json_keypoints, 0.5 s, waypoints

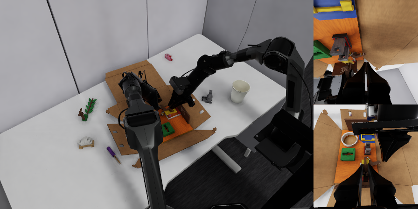R 364 -44 75, 15 62 -77, 98 -21 2, 12. L 425 -20 67, -3 -58 -81, 96 -24 13, 0. Camera -128 424 879, 51 -40 -76, -62 -79 0
{"right": {"points": [345.5, -119.2, 167.3, 347.7, -41.0, 74.8, 379.4, -47.8, 75.5]}, "left": {"points": [428.7, 49.7, 164.6, 434.3, -22.5, 68.5, 415.1, -17.7, 65.8]}}

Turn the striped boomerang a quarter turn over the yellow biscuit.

{"right": {"points": [345.6, -120.4, 160.9, 350.7, -43.5, 68.3, 370.2, -47.6, 68.2]}, "left": {"points": [426.8, 43.8, 160.1, 430.8, -29.5, 64.6, 411.5, -25.0, 62.5]}}
